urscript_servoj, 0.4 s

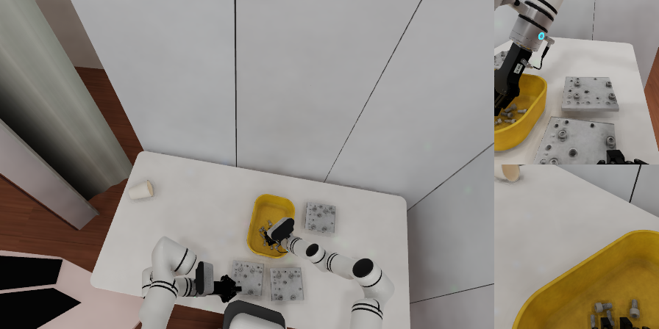R joints 65 93 -4 61 -3 -3 -77, 448 -52 30, 42 45 -79, 73 -68 0, 16. L joints -76 -111 74 -85 64 85 9, 219 41 68, 14 -80 -58, -98 -17 1, 0. Camera 47 24 1359, 46 3 -89, 11 -99 2
servoj([1.1429, 1.6199, -0.0713, 1.0612, -0.0492, -0.0503, -1.3455]) # right
rq_move(191) # right
servoj([-1.3217, -1.9443, 1.2928, -1.4896, 1.1206, 1.4844, 0.1500]) # left
rq_move(255) # left

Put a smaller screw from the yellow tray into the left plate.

servoj([1.1395, 1.6705, -0.0714, 0.9784, -0.0489, -0.0164, -1.3448]) # right
rq_move(192) # right
